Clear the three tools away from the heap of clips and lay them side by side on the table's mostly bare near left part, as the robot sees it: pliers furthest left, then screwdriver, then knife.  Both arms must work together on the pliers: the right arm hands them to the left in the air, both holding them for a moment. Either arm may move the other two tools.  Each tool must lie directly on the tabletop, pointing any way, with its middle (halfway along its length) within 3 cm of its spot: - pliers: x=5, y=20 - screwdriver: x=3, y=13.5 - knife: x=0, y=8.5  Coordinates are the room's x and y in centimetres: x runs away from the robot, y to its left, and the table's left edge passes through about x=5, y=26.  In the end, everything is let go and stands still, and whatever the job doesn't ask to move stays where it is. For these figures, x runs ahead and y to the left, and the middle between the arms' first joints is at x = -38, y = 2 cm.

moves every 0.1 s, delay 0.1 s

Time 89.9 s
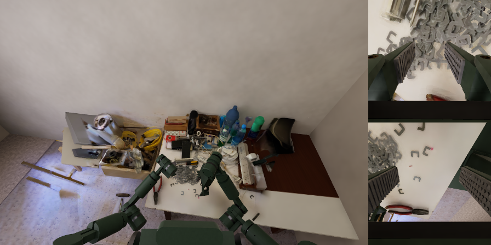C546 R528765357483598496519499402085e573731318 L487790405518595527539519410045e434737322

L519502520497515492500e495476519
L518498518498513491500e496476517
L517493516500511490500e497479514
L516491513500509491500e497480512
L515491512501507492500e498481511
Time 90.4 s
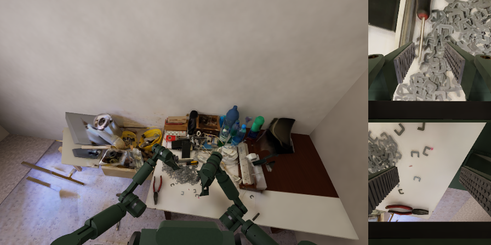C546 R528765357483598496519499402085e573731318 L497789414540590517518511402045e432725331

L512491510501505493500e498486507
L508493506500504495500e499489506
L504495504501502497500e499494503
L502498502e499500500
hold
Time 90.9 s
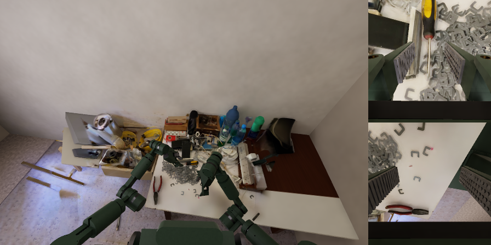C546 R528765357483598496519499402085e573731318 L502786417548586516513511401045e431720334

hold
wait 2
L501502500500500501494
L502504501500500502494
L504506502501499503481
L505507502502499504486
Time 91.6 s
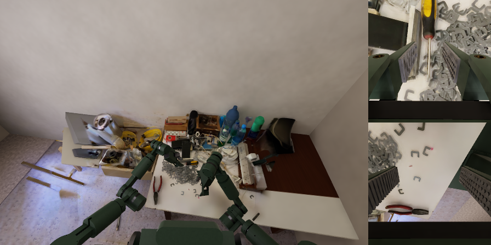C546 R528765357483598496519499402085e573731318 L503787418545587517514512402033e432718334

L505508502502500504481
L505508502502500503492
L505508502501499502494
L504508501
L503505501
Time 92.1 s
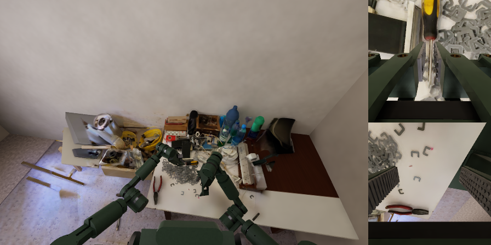C546 R528765357483598496519499402085e573731318 L505792419541589520514516402012e435716334

L502505501e497494504
L502504501e496495504
L500503501
L501502500
L501502500
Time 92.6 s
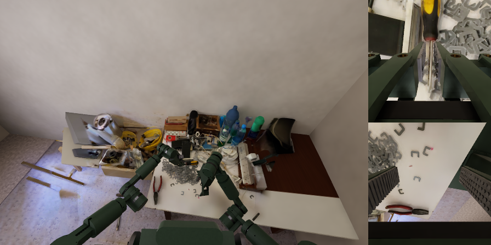C546 R528765357483598496519499402085e573731318 L506794419541589520514516402012e435714335

hold
L501502500
L500502500500501500488
L499501499500501500488
L499501500500500500495
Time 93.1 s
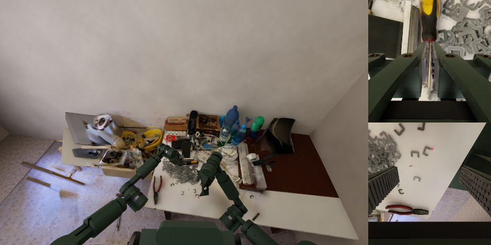C546 R528765357483598496519499402085e573731318 L506794419541589520513516402005e435713335

L500501500499500500495
L500501499499500500495
L500496499e496506500
L500493499
L499490500
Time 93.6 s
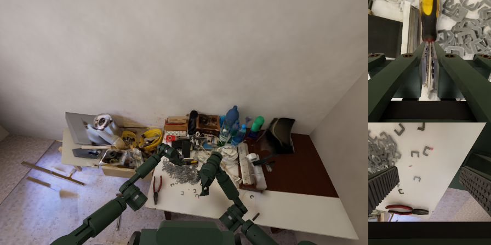C546 R528765357483598496519499402085e573731318 L506793419541589519513515402005e435712336

L500488501
L500488501
L500487500e496503501
L500488500
L500488500
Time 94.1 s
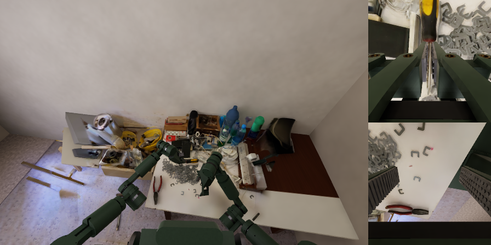C546 R528765357483598496519499402085e573731318 L506786419541589519513515402005e434711337

L500487501
L500487501
L500488500
L500490500
L500495501
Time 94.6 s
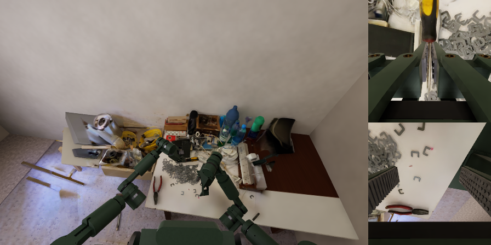C546 R528765357483598496519499402085e573731318 L506780419541589519513515402005e433710337

hold
hold
hold
L500500499e499504499
L498502496500503501495e499504499
L496504492500507503495e499502500
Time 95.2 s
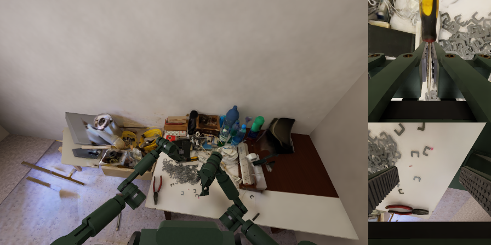C546 R528765357483598496519499402085e573731318 L506780418541589518511515402005e433710337

L494504488500510504495e498502500
L491505485500512504495e497504500
L489506483500515504495e496504500
L488507480500518504495e497501501
L487506478499519504495e497500501
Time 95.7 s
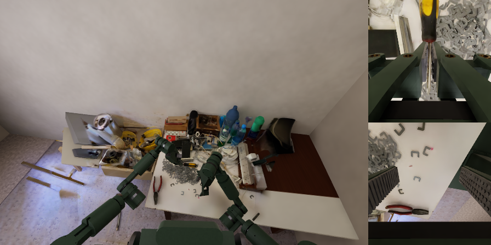C546 R528765357483598496519499402085e573731318 L500783410537592508483515403005e432710338

L486506476499521504495e498498501
L485504475499523503495e497500501
L485503473498524502495e497499501
L484501472498525502495e497500501
L483500472498525501495e496501501
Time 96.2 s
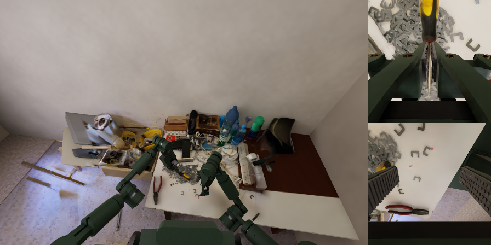C546 R528765357483598496519499402085e573731318 L492785395531594489440511421005e430711338

L483499473498525499495e495503501
L484498473498524498495e496502500
L484497474497523498495e497501501
L484497475497523498495e498498501
L485495478497521497495e497500501
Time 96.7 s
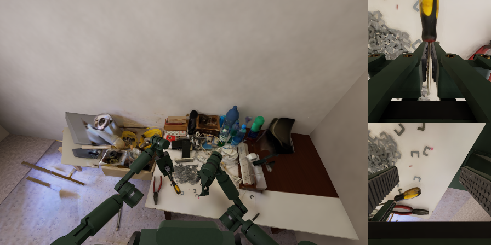C546 R528765357483598496519499402085e573731318 L482784380524593471410510457005e428711339

L487495480497519496495e497500501
L488495482498517496495e497502500
L490496485498514496495e498502500
L492496488498511497495e499498501
L494497492498508498495e499498501
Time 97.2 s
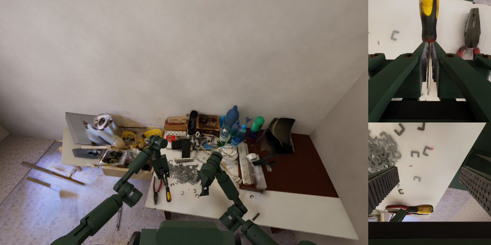C546 R528765357483598496519499402085e573731318 L475781370520589460402515485005e427711339

L497498496499505499495e500498501
Le500501500
hold
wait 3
L499504500
L499508500
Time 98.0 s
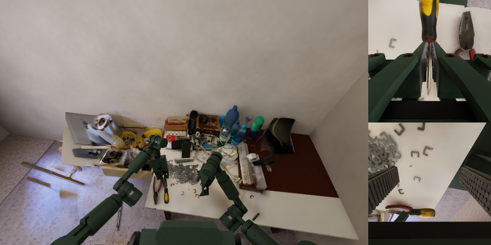C546 R528765357483598496519499402085e573731318 L475781369519589458402516490005e427711339

L500511500
L500512500
L499512499
L499512499
L499512500500501500495
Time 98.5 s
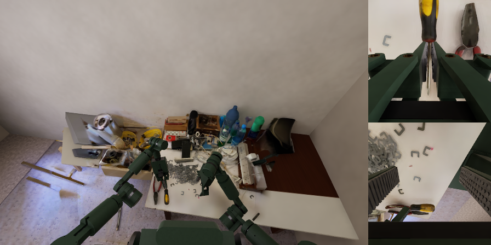C546 R528765357483598496519499402085e573731318 L474787369519589458402516490005e427712339

L499512500
L499511500
L499511499
L500508499
L500505500
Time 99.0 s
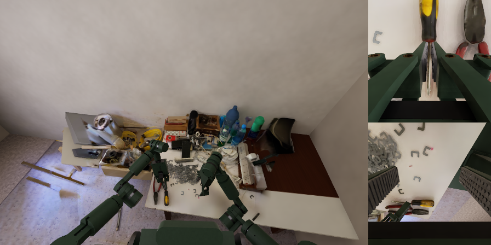C546 R528765357483598496519499402085e573731318 L474793369518589458402516490005e428713338

L500503500
L500503500
L500503500500501500517
L500501500500501500517
L500500500500500500515
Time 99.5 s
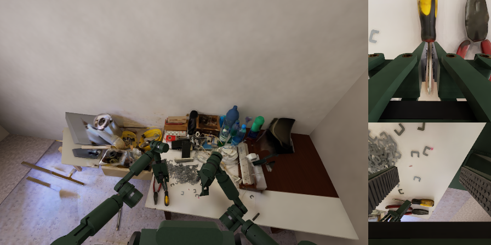C546 R528765357483598496519499402085e573731318 L474794370518589458402516491017e428712338

hold
hold
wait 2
L499496501
L499493501
L499491502
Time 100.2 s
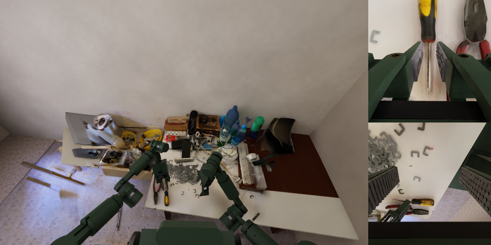C546 R528765357483598496519499402085e573731318 L474793370518589458402516491020e428711339

L499489503
L499489503
L499489503
L500489502500500500511
L500489501500500500511
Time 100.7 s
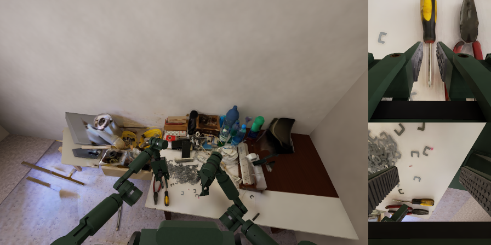C546 R528765357483598496519499402085e573731318 L473787371518589458402516491023e428708340

L500490501500500500516
L500491500500500500511
L500495500500500500507
hold
hold
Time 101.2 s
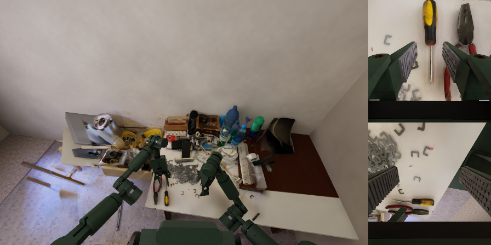C546 R528765357483598496519499402085e573731318 L473784371518589458402516491038e427708340

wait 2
L499498500500499499500e497504500
L494494501499498499500e491508500
L486489501498496498500e485510501
L477483502499494498500e478518499
L469483501499492499500e474521498
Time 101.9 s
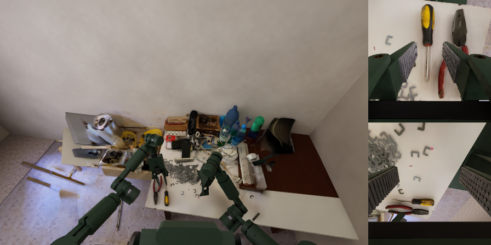C546 R528765357483598496519499402085e573731318 L467778372523588457403518485038e421712340

L462481500499492499500e472519497
L456481499500492500500e470518496
L453483497501491501500e470518494
L453486494501492502500e472517493
L458489493501493502500e477513494
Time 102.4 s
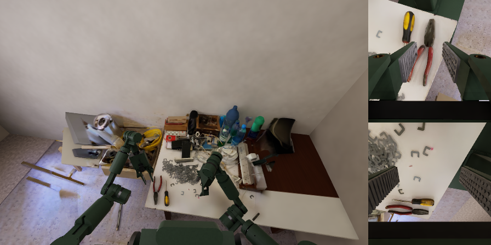C546 R528765357483598496519499402085e573731318 L444768370528588461406517471038e407721338

L467493494501495502500e483510494
L481496496501497502500e490505497
L493499499e496502499
hold
hold
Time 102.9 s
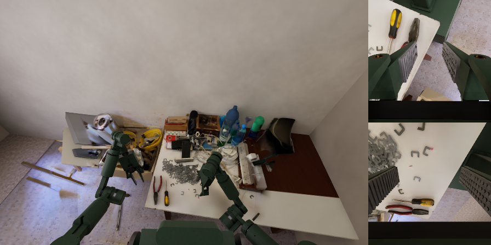C546 R528765357483598496519499402085e574732318 L434766369528589464407516466038e401725337

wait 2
R505502501500502501500e504503500
R516508503499507501500e513511499
R532517504497514501500e525519498
R548525503495520502500e538528495
R563532499495524501500e548533489
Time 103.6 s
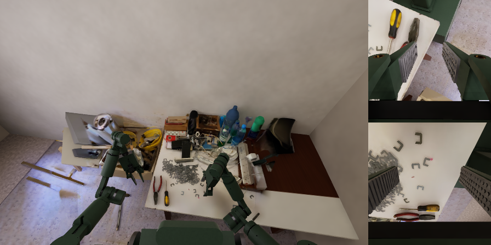C546 R541771358480598496499496400085e585739315 L434766369528589464407516466038e401725337

R574535493495527499500e556535482
R582535485495529498500e562534475
R587533476496529496500e565531466
R588528468497528493500e565524461
R585522463497526492500e562516458
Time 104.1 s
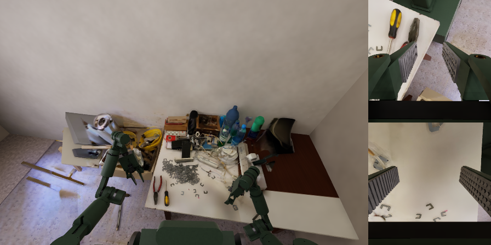C546 R586788347484599499447490416085e616755300 L434766369528589464407516466038e401725337

R578515460498522491500e557509457
R567508460499518491500e550503460
R555503465500515492500e542498465
R540500473500511493500e531496474
R523499484500505496500e517496486
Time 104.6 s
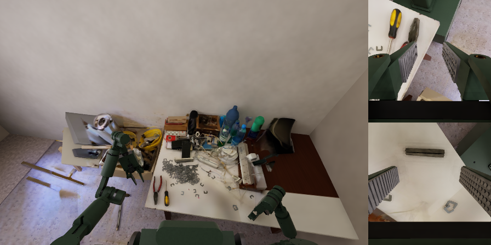C546 R618792327499600500422499438085e639758281 L434766369528589464407516466038e401725337

R508499495e506499495
hold
hold
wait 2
R500503500
R500506500499501500500
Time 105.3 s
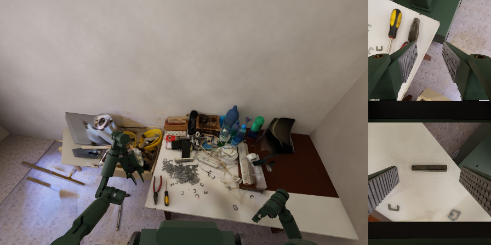C546 R620793326500600500421500439085e643757278 L434766369528589464407516466038e401725337

R500509500499501500495
R499511500500501500495
R500510499500500500495
R500509499
R500508499
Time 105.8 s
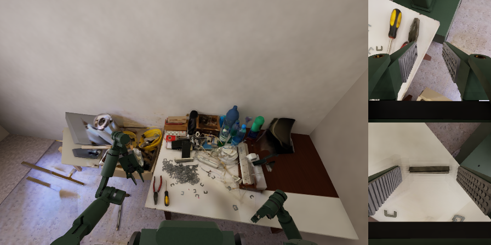C546 R620798326499600500420499440079e644758274 L434766369528589464407516466038e401725337

R501507499
R501505500
R500503500
R500501499500500500495
R500500499500500500495
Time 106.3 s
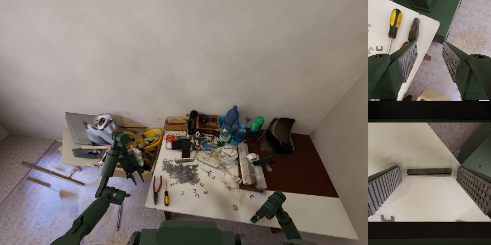C546 R620800326499600500420499440078e644758272 L434766369528589464407516466038e401725337

R500500500500500500492
R500500500500500500492
R500500500500500500492
R500500500500500500492
R500500500500500500492
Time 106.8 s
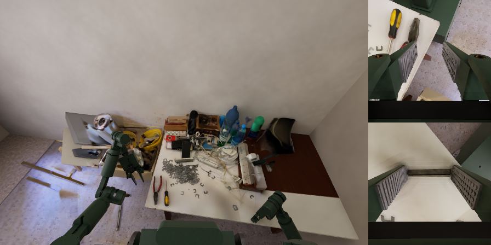C546 R620800326500600500420499440064e644758272 L434766369528589464407516466038e401725337

R500500500500500500492
R500500500500500500495
R499500500500500500492
R499500500500500500495
R500500500500500500495
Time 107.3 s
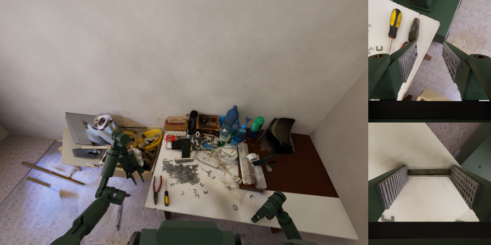C546 R620800326500600500420500439063e644758273 L434766369528589464407516466038e401725337

R500496500500500500495
R500492500500500500506
R500489501
R500488501
R499488501
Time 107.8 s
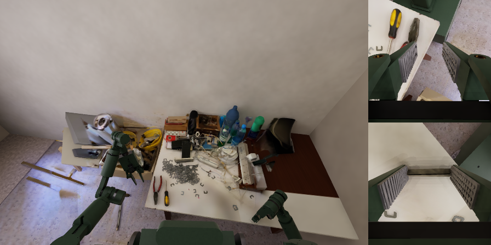C546 R620795326500600500420499439063e643757276 L434766369528589464407516466038e401725337

R499488501
R500487501
R500487501
R499488501e505493512
R499488501e508492511
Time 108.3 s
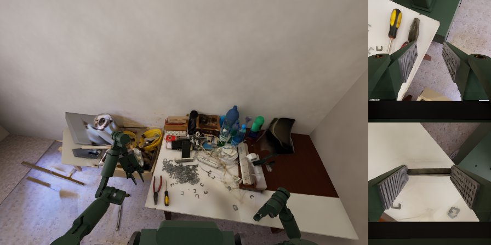C546 R620788326499600500420499439063e642756282 L434766369528589464407516466038e401725337

R501489501
R500490501
R499494501
R499499501e506496501
Re507496500
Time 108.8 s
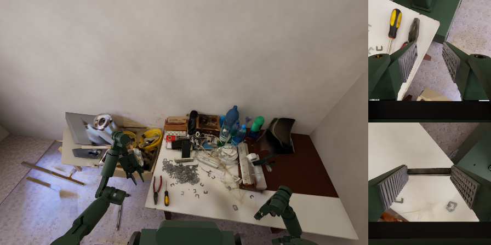C546 R620785326499600500420499439063e643754286 L434766369528589464407516466038e401725337

hold
hold
hold
R497500501e498500502
R488503506499498502500e494501506
R475506512498495505500e488502511
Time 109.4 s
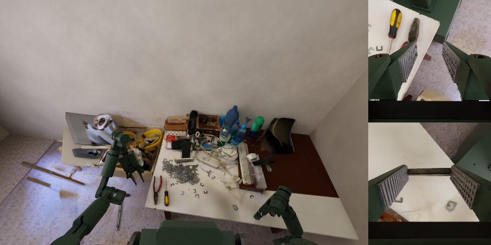C546 R618785327498600499421498439063e642754287 L434766369528589464407516466038e401725337

R462508516497492506500e481502516
R451510520497490507500e476501521
R441509522497488509500e471500523
R432508522497487509500e466498526
R425507522497485509500e461495528
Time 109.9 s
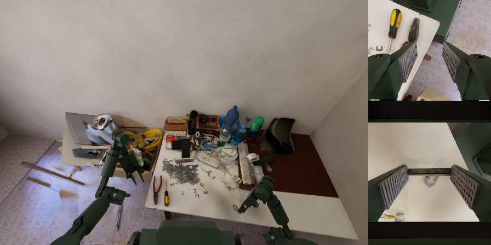C546 R589790339484598492436484425063e629753298 L434766369528589464407516466038e401725337

R420505521498484508500e457491529
R416503518499483507500e454487528
R415502514499482506500e452484526
R416500510500483505500e450480524
R419499507502483504500e450477520
